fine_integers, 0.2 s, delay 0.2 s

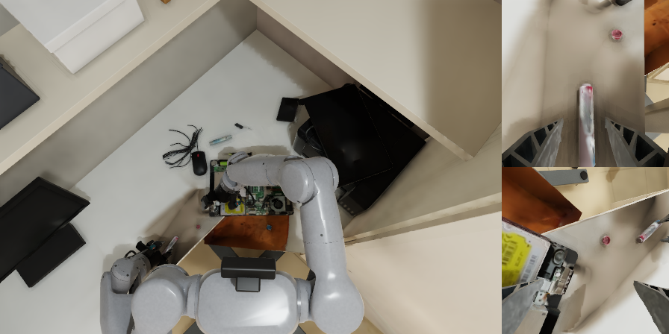R 284 144 77, -35 47 -81, -39 71 58, 82. L 129 311 33, 44 -27 -85, -53 -85 -1, 38. Camera 67 0 1232, 31 1 -95, 4 -100 1
28363,14399,7696,7247,-26922,-8439,8207,12911,31116,3309,27822,-8105,7848,3850

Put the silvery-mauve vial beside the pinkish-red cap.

28365,14397,7696,7251,-26912,-8446,8207,13400,30582,1121,27780,-7971,7907,3298
